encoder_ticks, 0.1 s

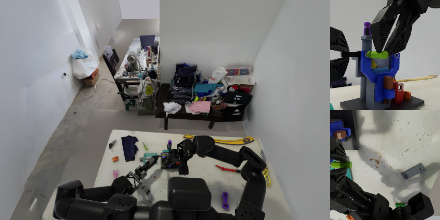R joints -76 -33 80 -110 14 -21 64, 340 93 140, -5 50 -86, -10 86 50, 12. L joints -50 83 -105 -131 -34 22 42, 384 148 130, 77 -64 3, 1 -4 -100, 10. Camera -62 75 1182, 63 3 -77, 7 -100 1
1185,1676,2954,792,2202,1809,2781,12,1482,2990,849,552,1662,2293,2522,10

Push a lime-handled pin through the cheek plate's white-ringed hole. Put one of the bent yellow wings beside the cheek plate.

1181,1681,2953,808,2203,1802,2780,0,1482,2990,849,552,1662,2293,2522,0
